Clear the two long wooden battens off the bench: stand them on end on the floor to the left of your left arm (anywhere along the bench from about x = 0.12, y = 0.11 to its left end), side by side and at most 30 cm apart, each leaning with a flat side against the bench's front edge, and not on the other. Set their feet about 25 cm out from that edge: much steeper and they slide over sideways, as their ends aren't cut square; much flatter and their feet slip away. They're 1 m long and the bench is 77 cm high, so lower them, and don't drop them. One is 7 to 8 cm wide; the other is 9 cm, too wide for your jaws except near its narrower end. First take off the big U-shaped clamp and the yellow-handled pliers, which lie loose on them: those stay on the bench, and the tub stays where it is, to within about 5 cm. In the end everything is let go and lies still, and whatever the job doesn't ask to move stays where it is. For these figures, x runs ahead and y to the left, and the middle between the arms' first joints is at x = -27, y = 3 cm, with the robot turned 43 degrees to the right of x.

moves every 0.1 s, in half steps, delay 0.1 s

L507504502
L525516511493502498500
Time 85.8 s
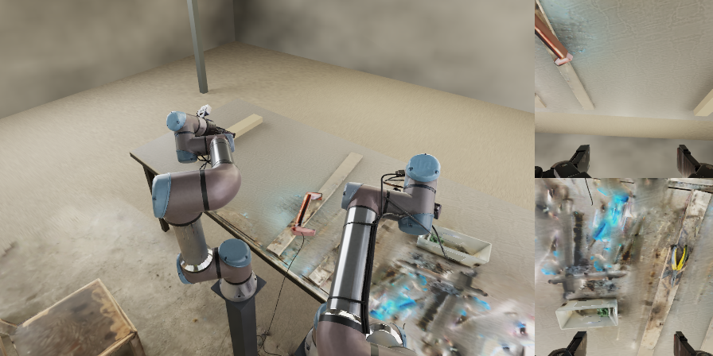C538 R617688436530587539420501560088 L453688565553554565422503562087

L555534522486504496500
L593558534474506493500
L637584542464508494500
L681608545454508494500
L721630540445510496500
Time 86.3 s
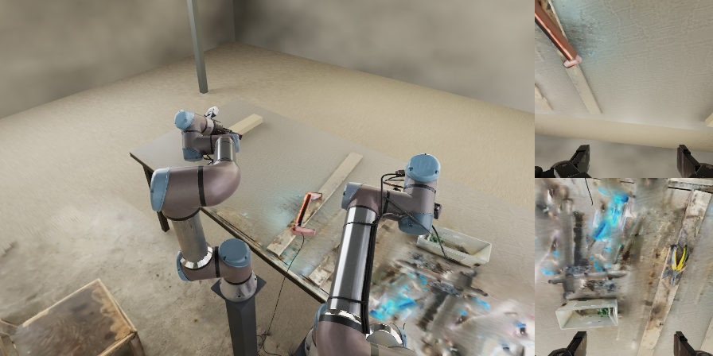C538 R617688436530587539420501560088 L466696569556560557424512563087

L682606528455508499500
L710622515450508503500
L737638498447508508500
L694612492457508507500
L730632473452508514500
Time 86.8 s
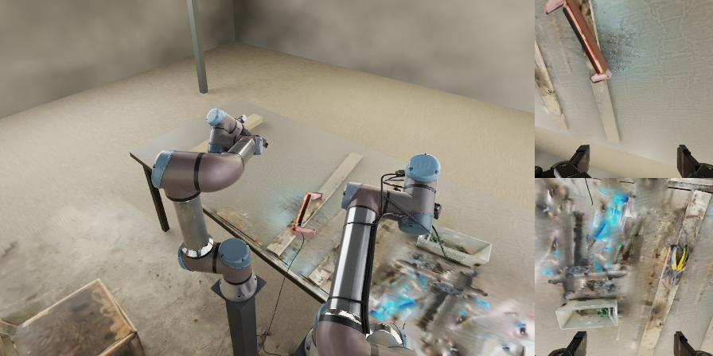C538 R617688436530587539420501560088 L494712572558571538426527562087

L756650445450508521500
L709622448460506518500
L737640419456508526500
L674604433470506520500
L703624404466506528500
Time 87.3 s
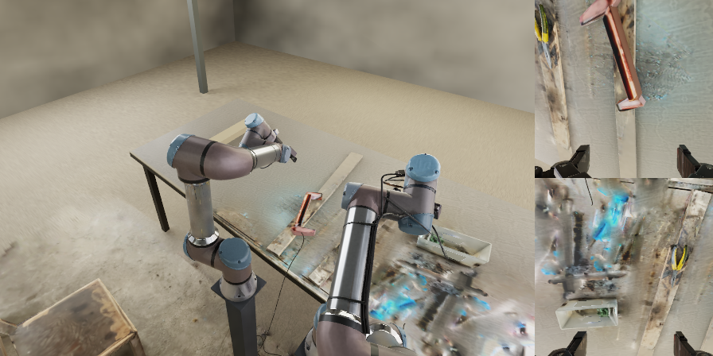C538 R617688436530587539420501560088 L531734565552584516426535557087

L725642370467506535500
L683616389473506530500
L698632356475506539500
L642596389485504528500
L656612359485506536500
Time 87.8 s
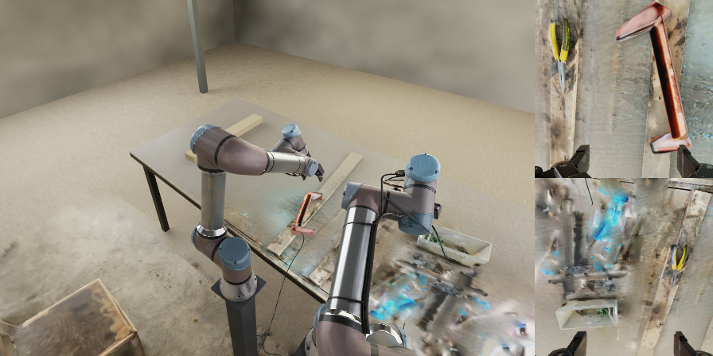C538 R617688436530587539420501560088 L557751550539592502422532554087

L662622332489506540500
L629600358491506533500
L631608336495506535500
L624608327499506537500
L618610313504506539500
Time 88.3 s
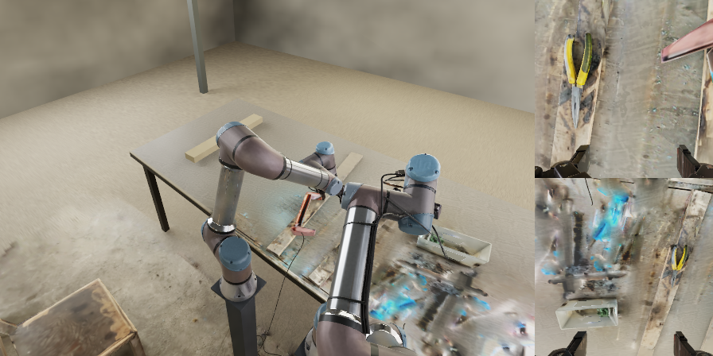C538 R617688436530587539420501560088 L581769525520598495419519555087

L608606314507508536500
L588594328508508532500
L567576356509506526500
L547554393508504519500
L529534432506504513500
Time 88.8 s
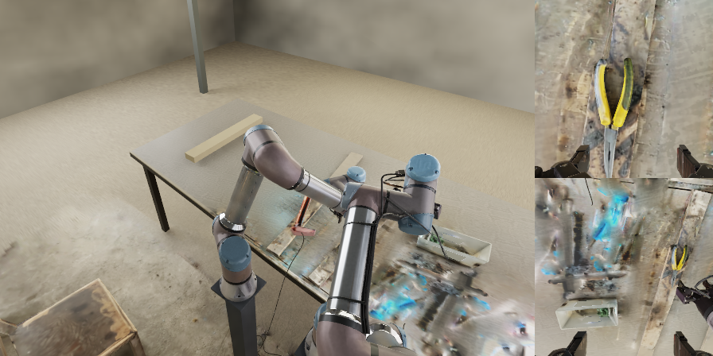C538 R617688436530587539420501560088 L595783500503600498419503558087

L516520460504502507500
L509510480
L505504491
L503502495
hold
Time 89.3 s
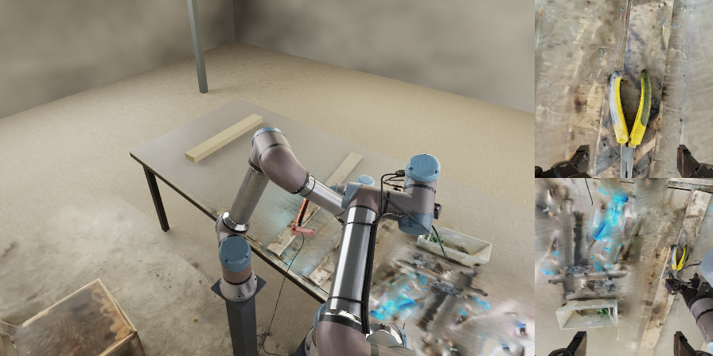C538 R617688436530587539420501560088 L597785496500600500419500559087

hold
hold
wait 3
L497512500500500500486
L495522497500498500486
L493534495500498500486
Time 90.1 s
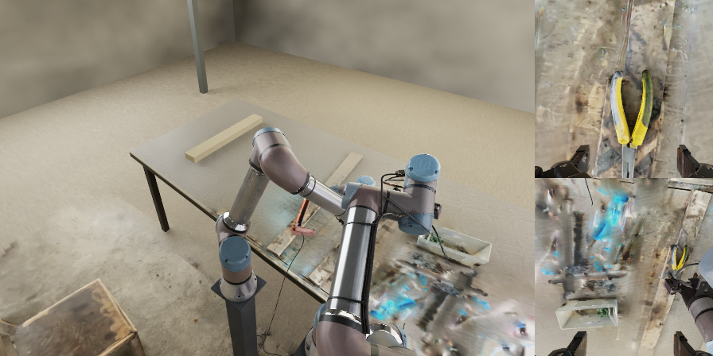C538 R617688436530587539420501560088 L597786495500600500419500559087

L492542494
L492546491500496500495
L494540492
L495542494
L496542495
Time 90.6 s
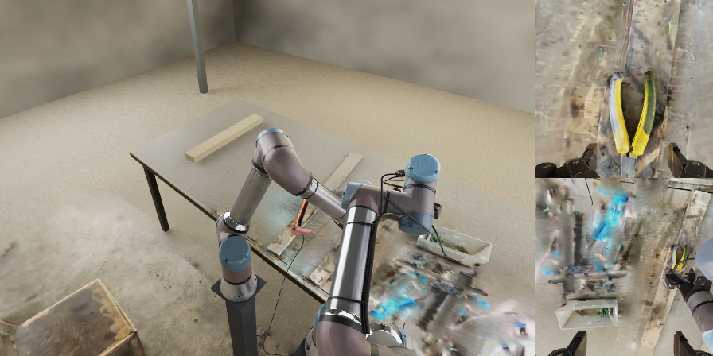C538 R617688436530587539420501560088 L596792494500600500418500558073

L497542497
L499542498
L499540498
L499538498
L497532500
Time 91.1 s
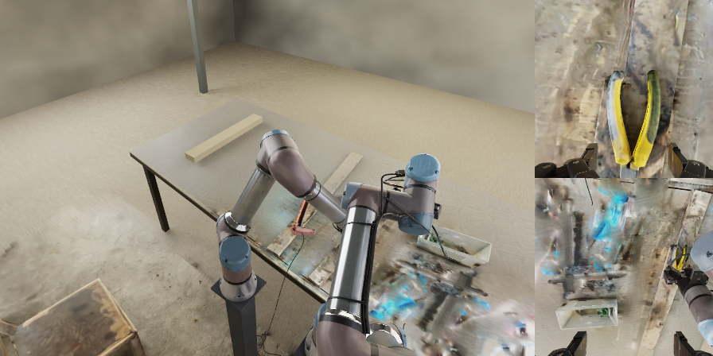C538 R617688436530587539420501560088 L596797494500600500418500557073

L497524500
L497516500
L499510498500500500460
L500504500500500500460
L500502500500500500460
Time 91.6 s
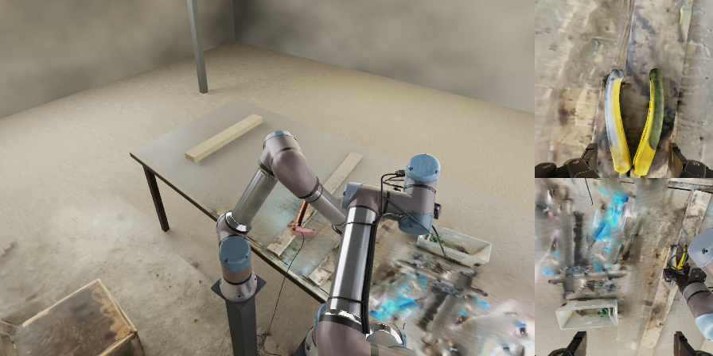C538 R617688436530587539420501560088 L596801494500600500418500557073

hold
L500500500500500500460
L500500500500500500460
L500500500500500500460
L500500500500500500460
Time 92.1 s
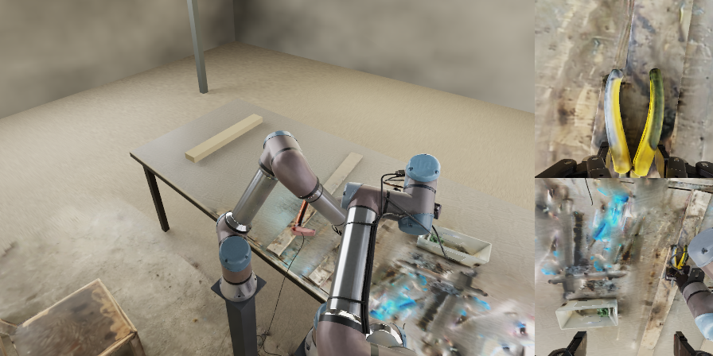C538 R617688436530587539420501560088 L596801494500600500418500557048

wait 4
L500488500
L500476500
L500464500
L500454500
L503448500
L503458500
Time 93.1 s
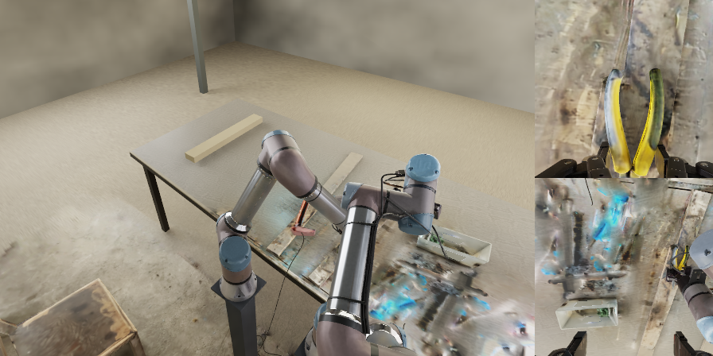C538 R617688436530587539420501560088 L595797494499600500418499557048

L503468500
L503480500
L503488500
L501492502
hold
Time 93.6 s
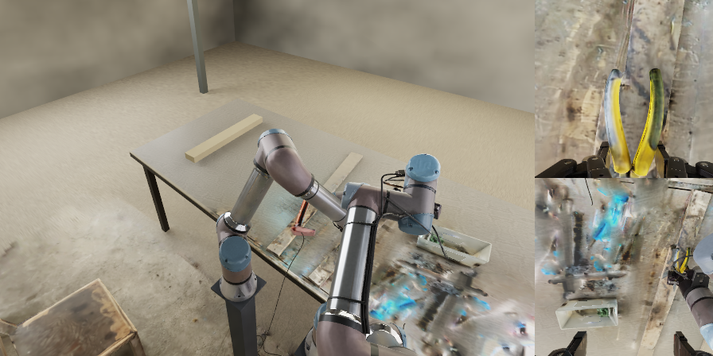C538 R617688436530587539420501560088 L595794494499600500418500557048

hold
hold
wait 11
L515500493500498500490
L552502478500490500490
L602506451500480500490
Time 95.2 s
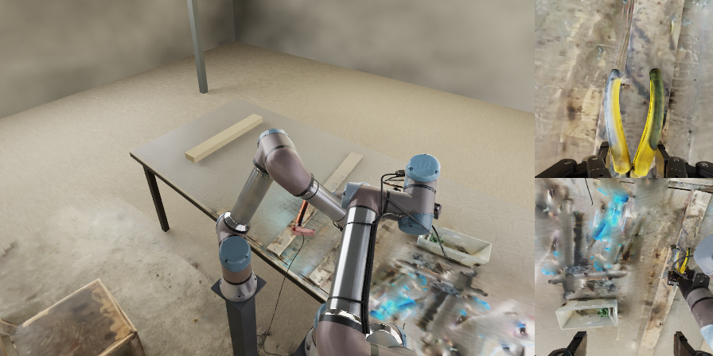C538 R617688436530587539420501560088 L596794494500600500418500557048

L656510419500468500490
L698516387500458500490
L720522361500452500490
L674520384500462500490
L665522376500464500490
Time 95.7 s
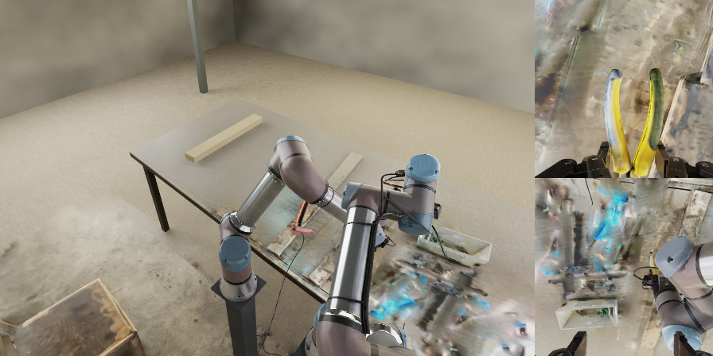C538 R617688436530587539420501560088 L618795482499600500410499543048

L641522382500468500490
L616518398500472500490
L581514425500480500490
L551508452500488500490
L527504473500494500490
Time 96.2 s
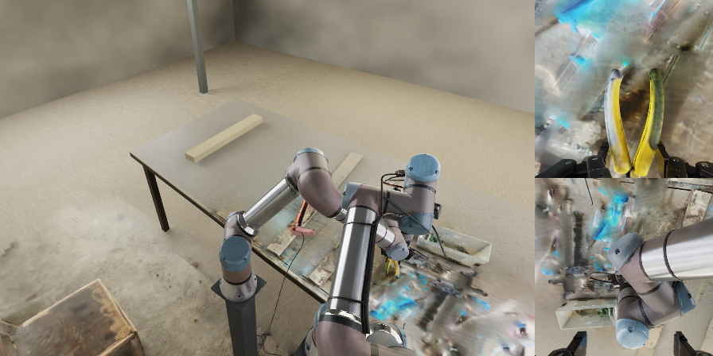C538 R617688436530587539420501560088 L639799466499600500404499527048

L514502486
L508500491
L505500493
L502498496
L502498499
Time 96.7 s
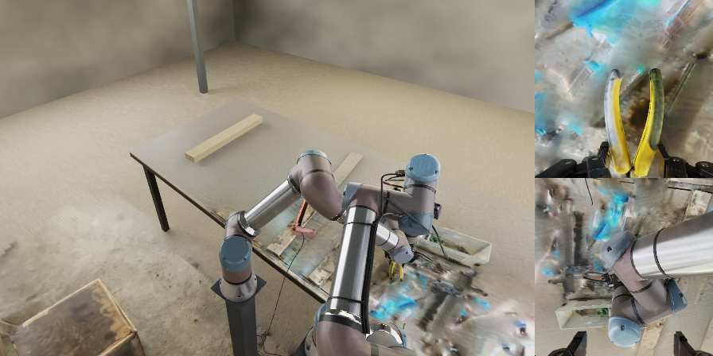C538 R617688436530587539420501560088 L640799464499600500403499526048

hold
L500508500
L500518500
L500526500
L500530500
L498532501
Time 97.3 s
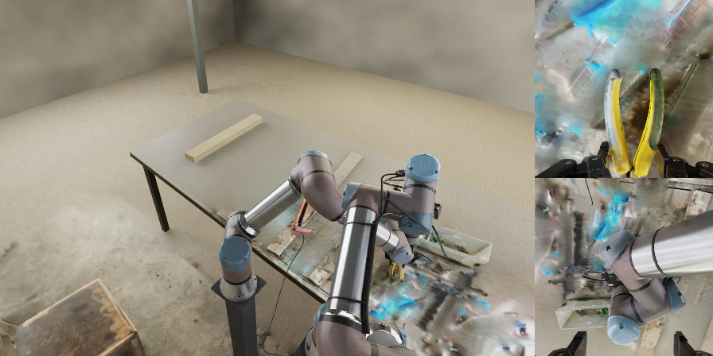C538 R617688436530587539420501560088 L641801464499600500403499526048

L498528501
L498522501
L498514501
L498510501500500500517
L497506503500500500517
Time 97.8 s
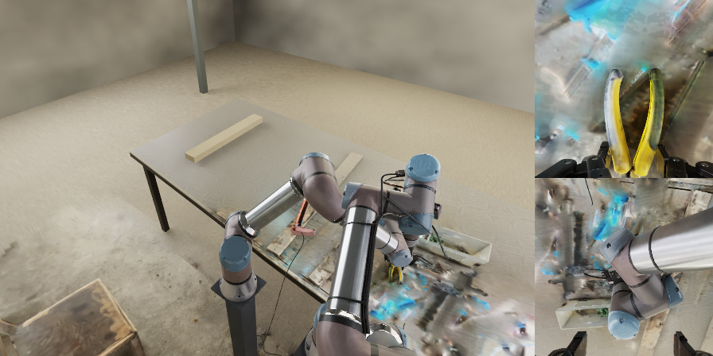C538 R617688436530587539420501560088 L641804464499600500403499526048

L497504503500500500517
L497502503500500500517
L498502501500500500517
hold
hold
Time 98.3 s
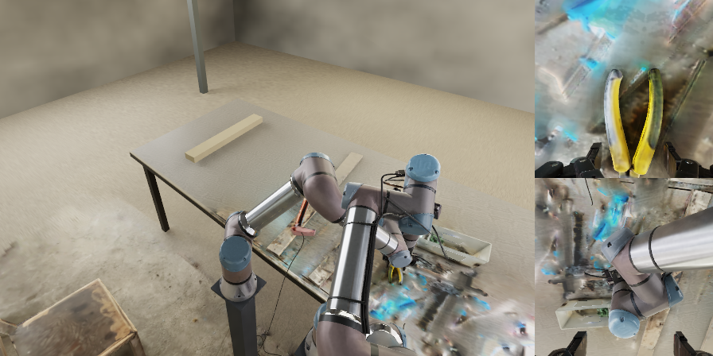C538 R617688436530587539420501560088 L641804464499600500403499526065

hold
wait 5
L500486500500500500522
L500474500500500500522
L500462500500500500522
L502452499499500498522
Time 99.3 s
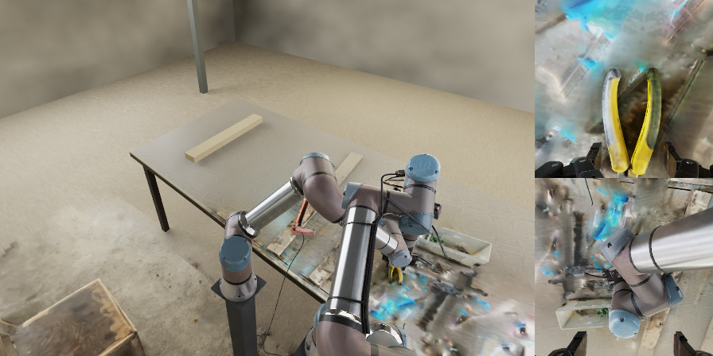C538 R617688436530587539420501560088 L640804464499600500403499526070

L502454499499500498512
L502464499
L503474500
L503484500
L503488500
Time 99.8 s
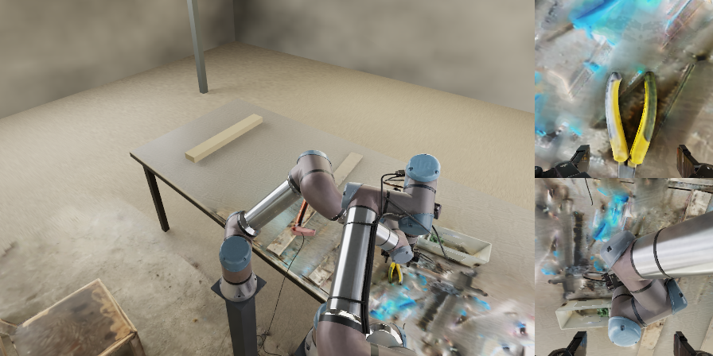C538 R617688436530587539420501560088 L640799464499600500403499526087

L503492500
L503494500
L503494500
L500496500
hold
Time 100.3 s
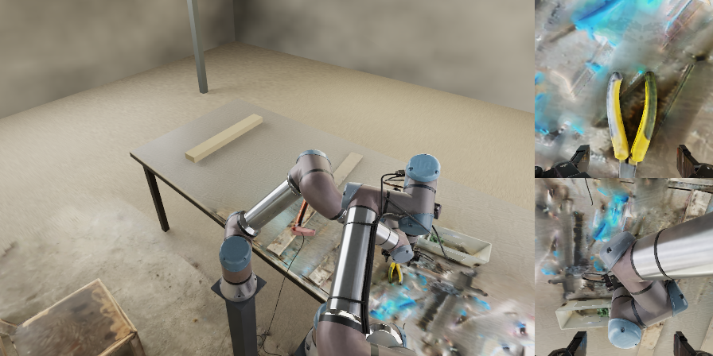C538 R617688436530587539420501560088 L641798464500600500403500526087

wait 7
L500500503500498500500
L498500510500494500500
L491498520500486500500
L484494534500476500500
L478490549500466500500
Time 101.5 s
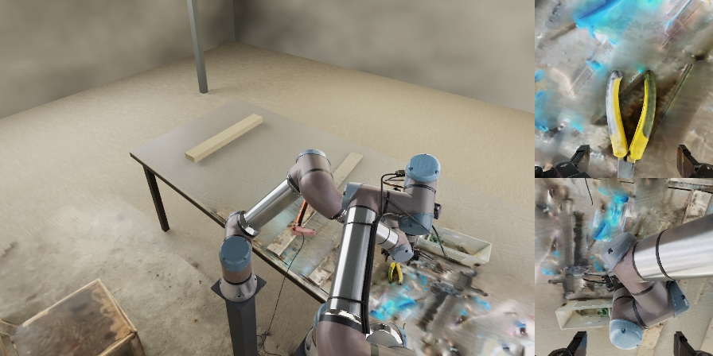C538 R617688436530587539420501560088 L640797465500600500403500524087

L470486564502456499500
L460484577502446499500
L452482589502436499500
L444480601501426502500
L434478612501418502500
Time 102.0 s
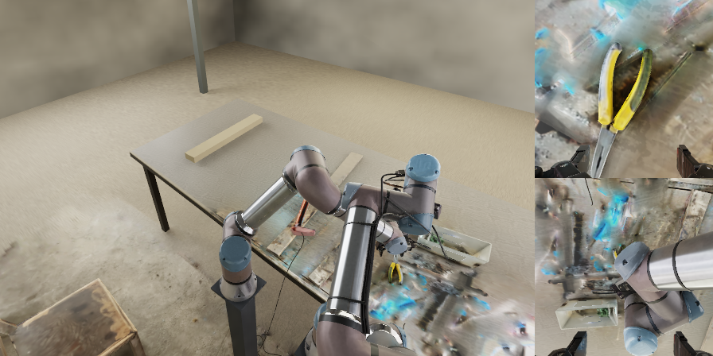C538 R617688436530587539420501560088 L635796475500600500400500500087

L425478620500410500500
L415476626500404500500
L407476629500398500500
L400474633500394500500
L393474634500390500500
